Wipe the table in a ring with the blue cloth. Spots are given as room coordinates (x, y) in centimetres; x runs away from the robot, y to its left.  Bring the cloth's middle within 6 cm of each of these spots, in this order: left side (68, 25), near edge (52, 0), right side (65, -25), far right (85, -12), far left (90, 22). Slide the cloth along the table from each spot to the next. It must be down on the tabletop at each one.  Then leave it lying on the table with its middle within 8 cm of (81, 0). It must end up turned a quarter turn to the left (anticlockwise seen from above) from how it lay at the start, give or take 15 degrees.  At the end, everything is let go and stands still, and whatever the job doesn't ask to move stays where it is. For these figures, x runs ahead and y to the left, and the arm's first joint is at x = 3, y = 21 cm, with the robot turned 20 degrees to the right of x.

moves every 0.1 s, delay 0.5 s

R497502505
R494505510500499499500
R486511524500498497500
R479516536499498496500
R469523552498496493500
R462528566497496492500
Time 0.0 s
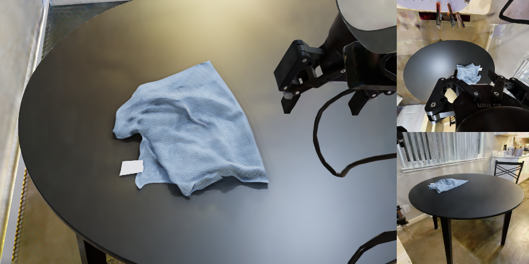C543 R537613376480597517403483483088e593535254

R458534576496495490500
R456538582496496490500
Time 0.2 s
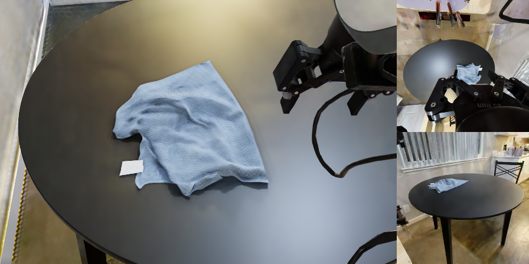C543 R536614378481597517403484483088e592533257

R455540585496496490500
R454541585496497491500
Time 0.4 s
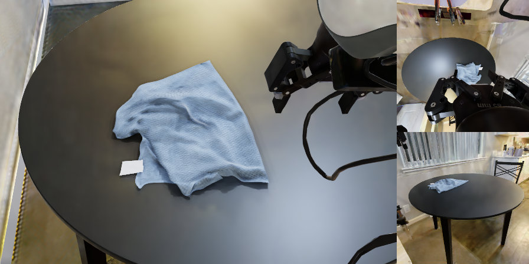C543 R533616381482597518403485482088e590530261

R454542585496497492500
R454543584496497492500
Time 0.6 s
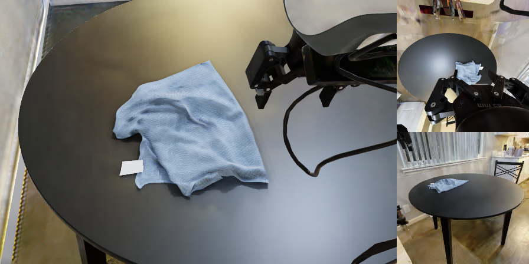C543 R528619389485597517403489479088e585525272

R454544584496497492500
R455546582496497492500
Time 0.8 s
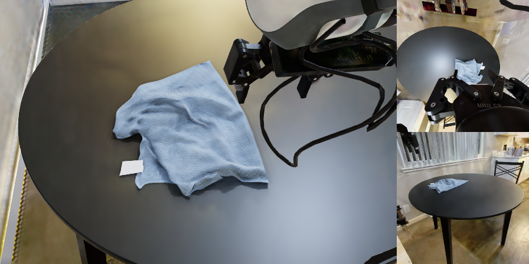C543 R523625399490598516403494476088e579521287

R456548580496497491500
R457549578496498491500
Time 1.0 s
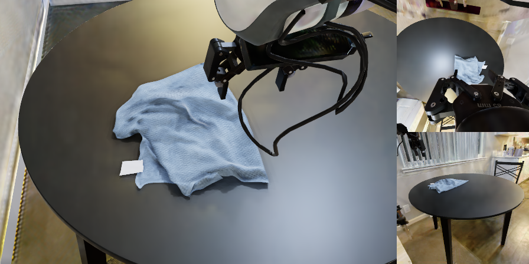C543 R517631409494599514403498474088e574521303

R459552577496498490500
R460554576497498490500
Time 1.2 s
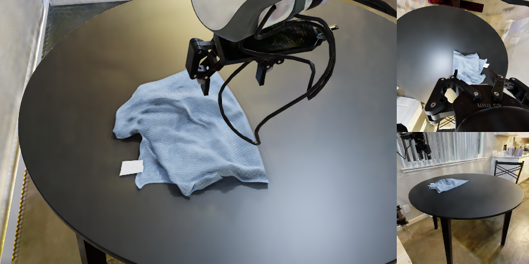C543 R511637420498599513404502472088e569524319

R465553571498498490500
R468551565498498491500
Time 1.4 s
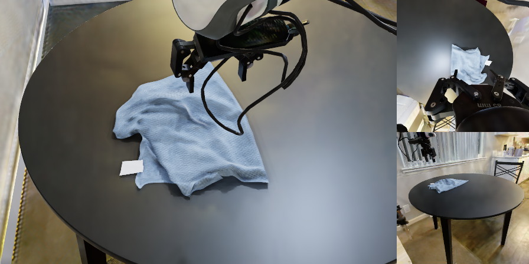C543 R505644430501599512405505469088e565529333

R476541553499498492500
R482530543499498494500
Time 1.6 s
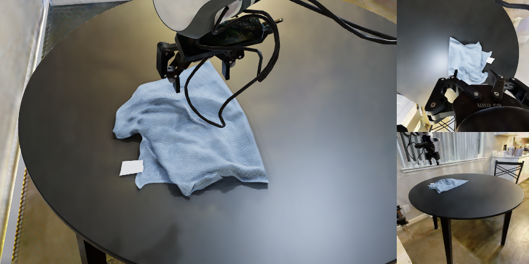C543 R497653442505599509406508466088e559540348

R490516531500499495500
R495504522501499497500
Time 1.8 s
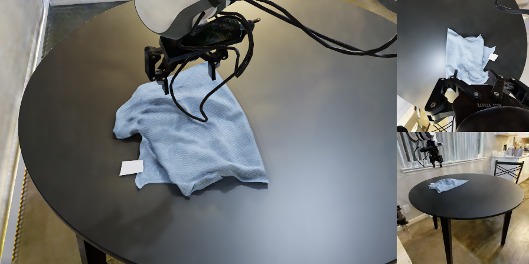C543 R492661451509599508407511464088e553551357

R499496516501499497500
R502493511501499497500
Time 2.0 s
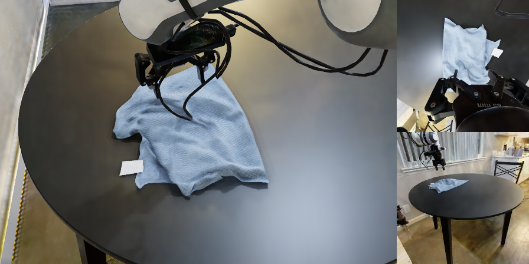C543 R488669457513599506408514463088e548562363

R503493508501499497500
R504494506500499497500
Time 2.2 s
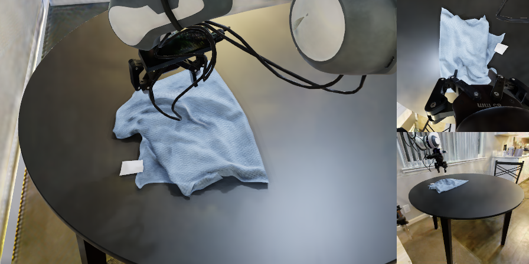C543 R486673460514599506408515463088e546569365

R503497505
R502499503
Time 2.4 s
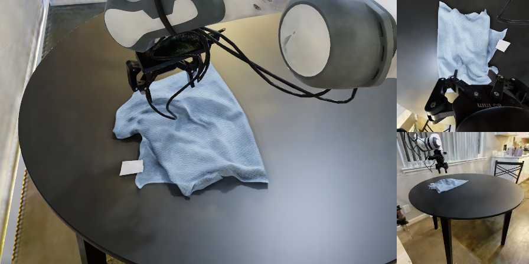C543 R485675463514599506408515463088e544574367

R501500502
hold
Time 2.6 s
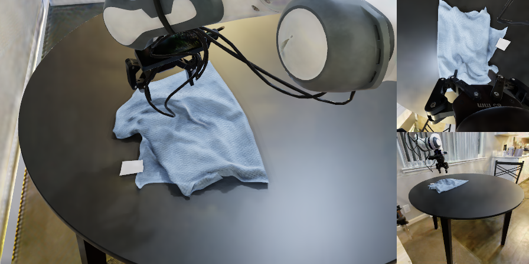C543 R485674464515599506408516463088e544575367

hold
hold
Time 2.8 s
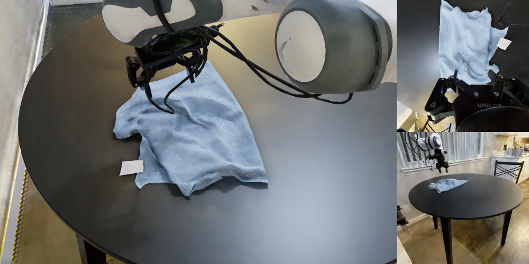C543 R485673464516599506409517463088e543576367

hold
hold
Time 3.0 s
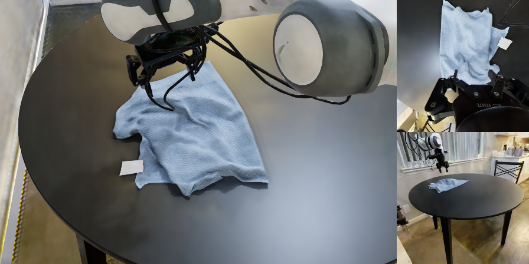C543 R485673465516598506409517462088e543577367

R503507498
R506515496
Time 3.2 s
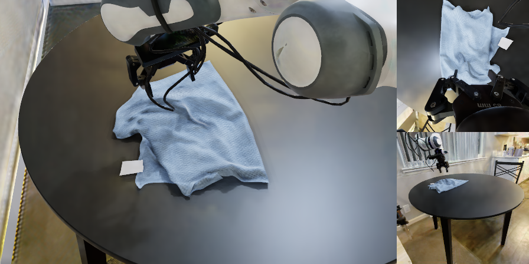C543 R485673465517598506409518462088e543577367

R509530495
R510543494
R508547495
R506547496
R503538498
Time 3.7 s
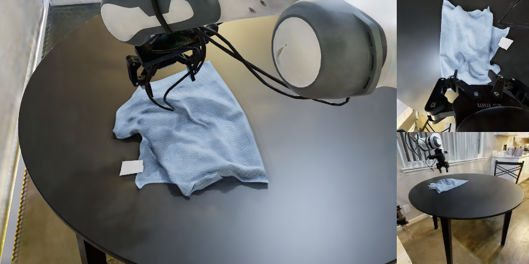C543 R486674465517598506409518462088e543577367

R501530499
R499524500502501502500
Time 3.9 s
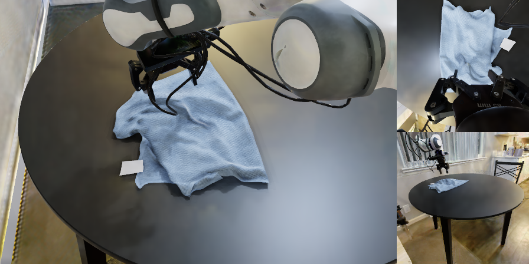C543 R487679464518598505409518462088e543579368

R498521501502501502500
R499517500502502502500
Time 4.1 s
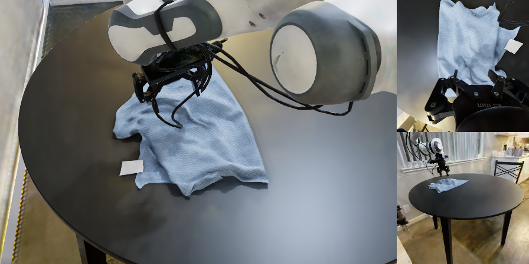C543 R488686464518598505410518461088e543581368

R499515500
R499514500
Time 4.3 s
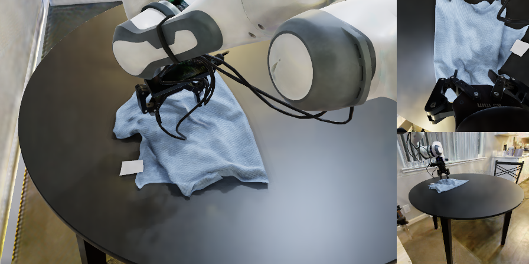C543 R489691463518598505410518461088e543583369

R499513500
R499513500
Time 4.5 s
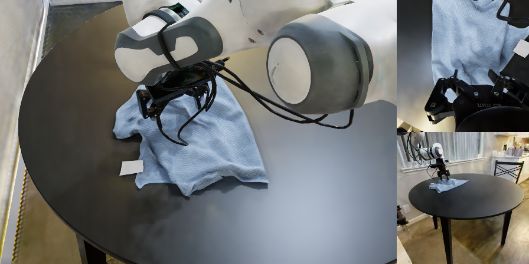C543 R489693463518598505410518461088e543584369

R499513500
R499512499
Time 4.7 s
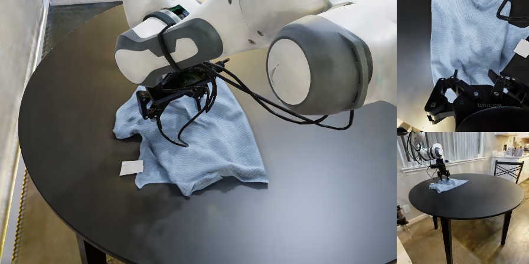C543 R489694463517598505410518461088e543584369

R500512499
R500512499
R500512499
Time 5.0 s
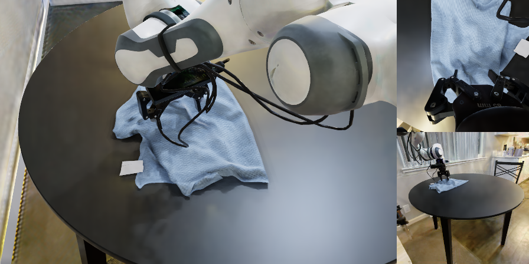C543 R489694464517598505410518461088e543585369

R500511499
R500511499
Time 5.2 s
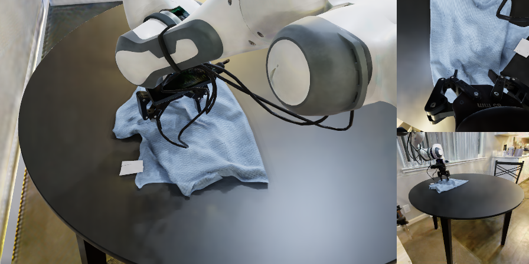C543 R489694464517598505410518461088e543585369

R500511499
R500511499
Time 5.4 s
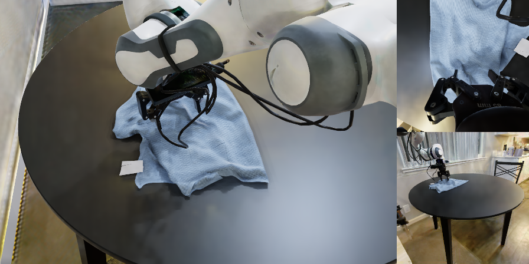C543 R489694464517598506410518461088e543585369

R500511499
R500511499
R500511499
R500511491501501501500
R499511483501500501500
R499511465501499501500
R500511446500497500500
R503511424499496500500
R509510408498495499500
R521508403497495499500
R533506404497495499500
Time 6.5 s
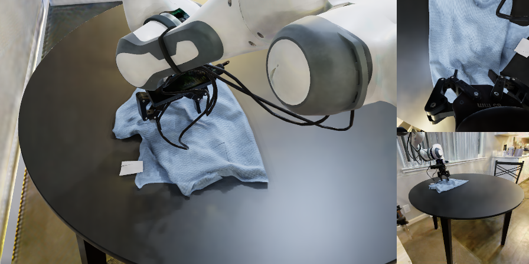C543 R488695464516598507410518461088e543584369

R549505410496495499500
R560506416497496498500
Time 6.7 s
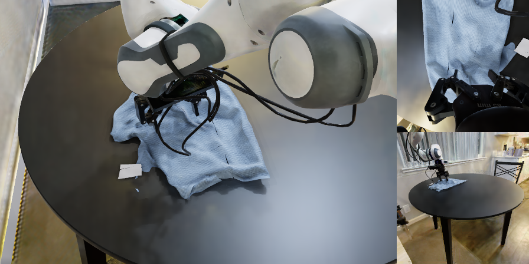C543 R486696459515598510411518458088e543578367

R573506424497496498500
R581506431497495499500
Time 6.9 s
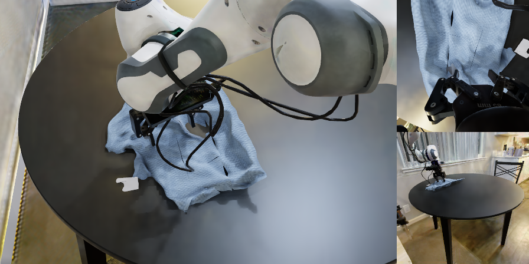C543 R485696449515598511413518455089e543571364

R589507440496495499500
R593507448496495499500
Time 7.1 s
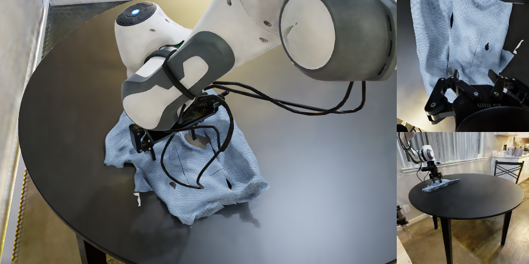C543 R487696442514598511414518453089e544565362

R595507457496495499500
R594508463496494499500
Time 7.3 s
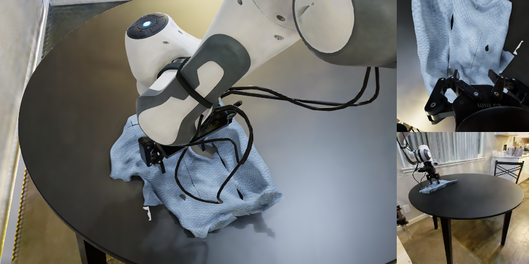C543 R495696432514598512416519449089e546557358

R593508471496494499500
R591509476496494499500
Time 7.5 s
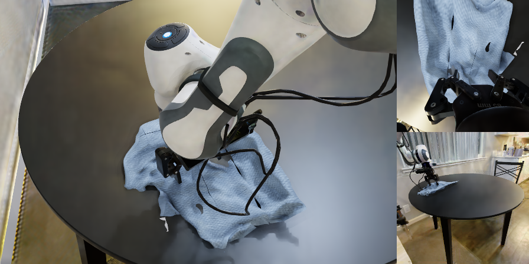C543 R504696427514598513417519447088e550551355

R589509483496494499500
R587509488496494499500
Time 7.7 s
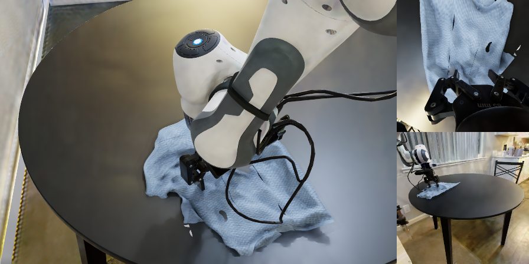C543 R516696424514598513419519445088e554547354

R585509494496494499500
R582509499496494499500
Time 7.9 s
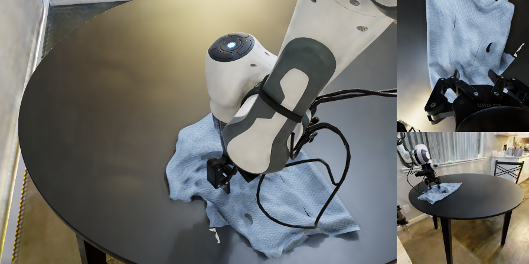C543 R525696423513598514420519443089e558545353

R579509506496494499500
R575509511496494500500
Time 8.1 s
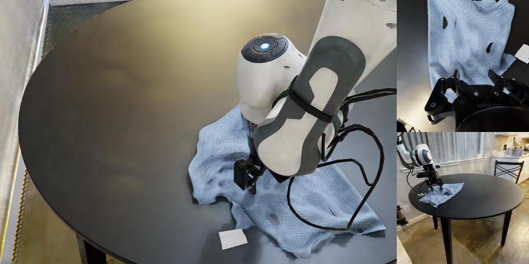C543 R537696423513598514422519441089e562543353

R569510520497494501500
R563510528498494502500
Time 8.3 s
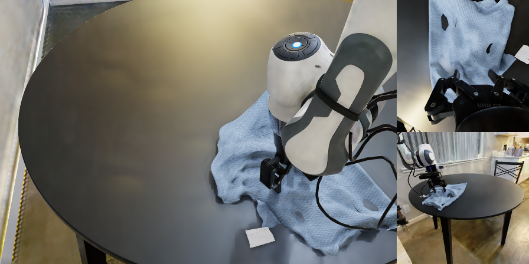C543 R549696424513598514423519439089e567542353

R557510537498494502500
R553510542498494502500
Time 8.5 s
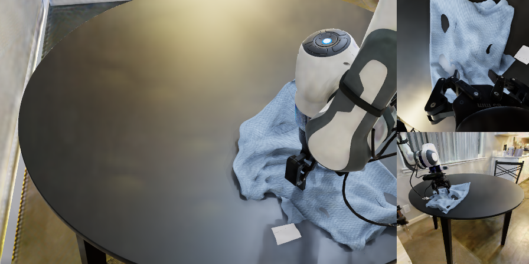C543 R563696427514598514426520436088e573542355

R548510548498495502500
R545511552498495502500
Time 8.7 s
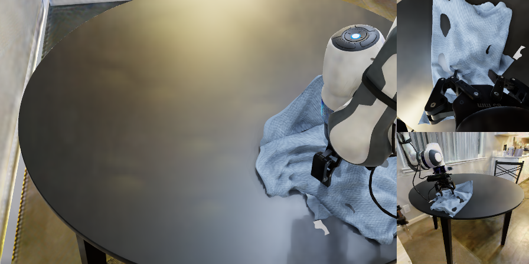C543 R575696430515598513428520433088e579542356

R540511558498495503500
R536511562498495503500
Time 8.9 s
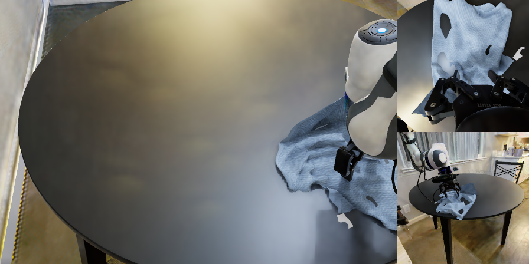C543 R583696434515598514430520431088e583544357

R529511567498494503500
R523511571499494503500
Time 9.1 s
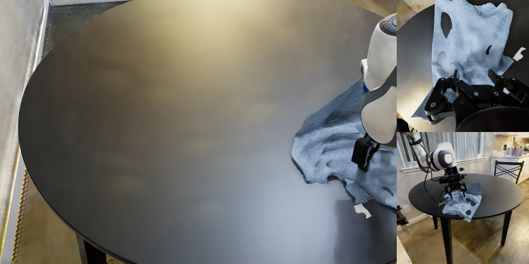C543 R592696440514598514433520429088e588546359

R511512575499494504500
R503512577499494504500
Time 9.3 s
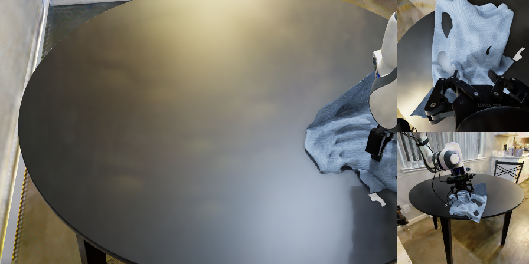C543 R599696448515598514435520427088e593549361

R489512575500493505500
R479512573501493505500
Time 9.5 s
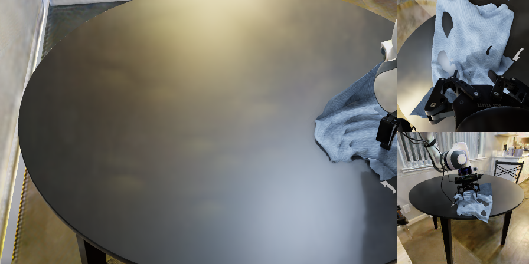C543 R606696457514598514437520425088e597554364

R465512568503493507500
R453512566504493508500
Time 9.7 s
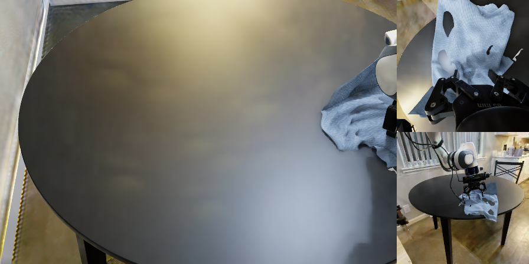C543 R610696466515598514440520422088e600559367

R442512560506493511500
R434512554508492512500
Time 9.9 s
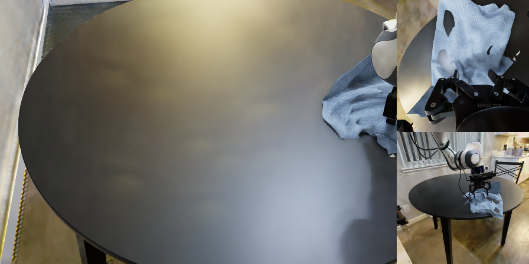C543 R611696476514598514443520420088e601566371

R429512546508492514500
R427511539508492514500
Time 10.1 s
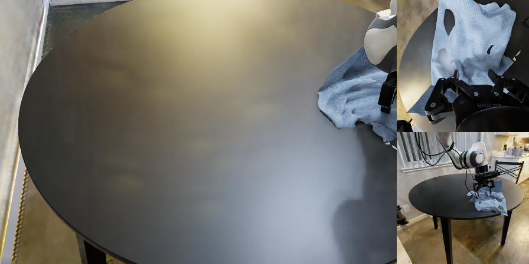C543 R609696488513598515447520417088e600575375

R423511532508492514500
R421511527508492514500
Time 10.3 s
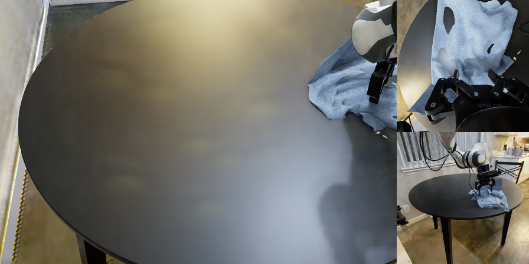C543 R602696497509598519450521416088e598582377

R420511522507492512500
R420511517505492511500
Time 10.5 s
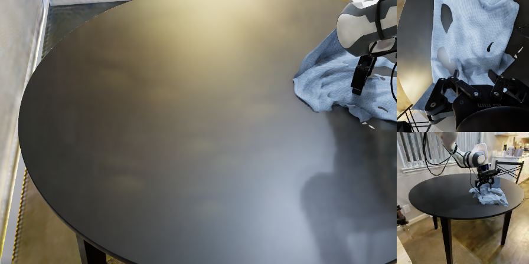C543 R595696503506597522453522415088e596587379

R428511510503493509500
R435511504502494507500
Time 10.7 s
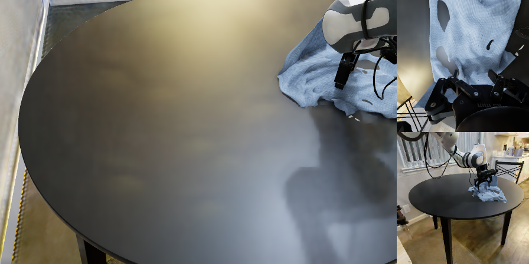C543 R585696508500597526455523413088e593592380

R437512496500493506500
R434512490499493505500
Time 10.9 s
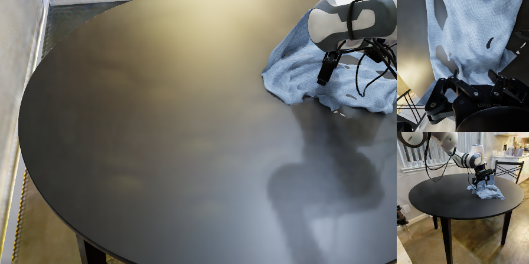C543 R574695512494595529458524412088e589596381

R426511485498491505500
R421512480497490505500
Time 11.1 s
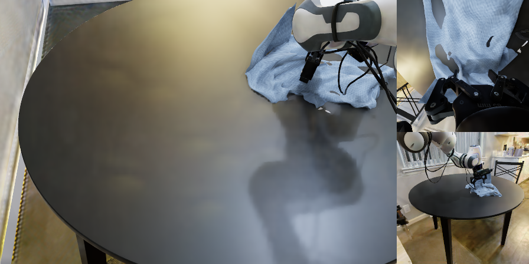C543 R561695515489594532462526411088e584601381

R418512476497489504500
R419512473496489504500
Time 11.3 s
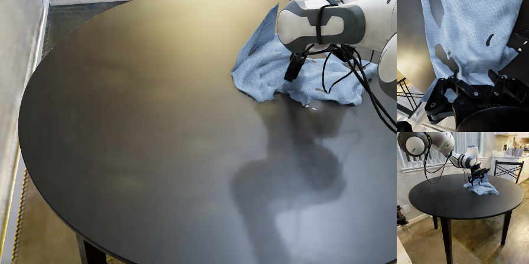C543 R553695516488593534465527411088e580604381

R423512470496489504500
R427512469496489504500
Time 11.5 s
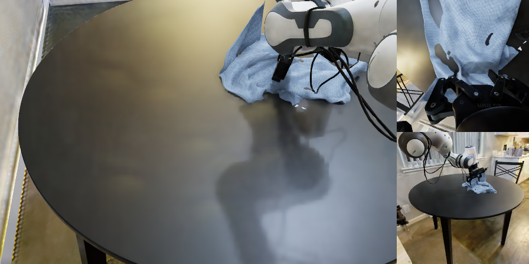C543 R547695515487593534467528410088e578605381

R430512464495488503500
R430512460495488503500
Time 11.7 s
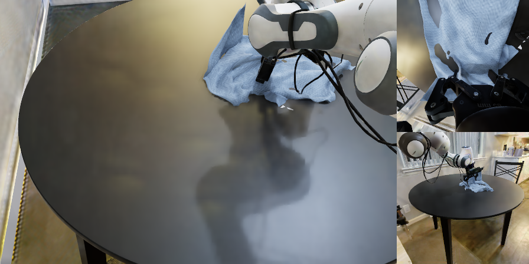C543 R536695514484593533472528408088e573605381

R430512455495487502500
R429512450494486502500
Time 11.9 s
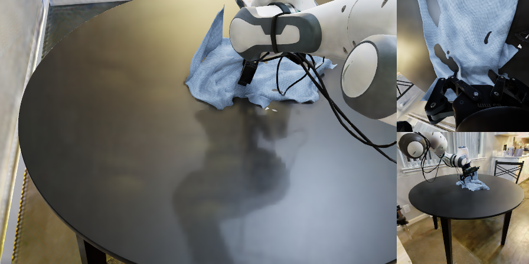C543 R524695511483593532477528407088e569606380

R430511447494486501500
R430511445493485500500
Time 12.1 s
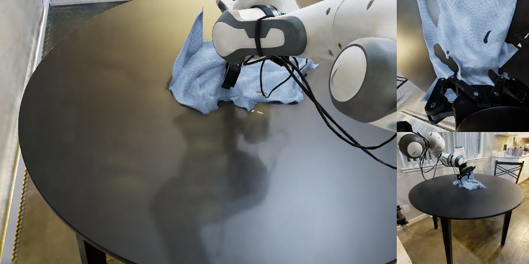C543 R512695507480593531483528406088e564606379

R434510446493485500500
R439510448493486499500
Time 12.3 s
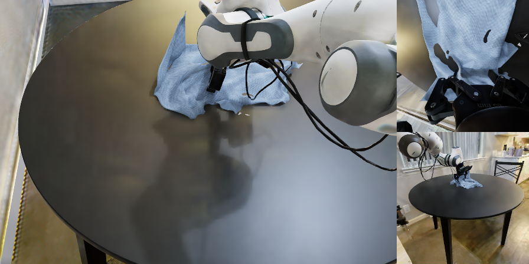C543 R504695505479593530487528405088e562606379

R452509455493488499500
R463509463493491499500
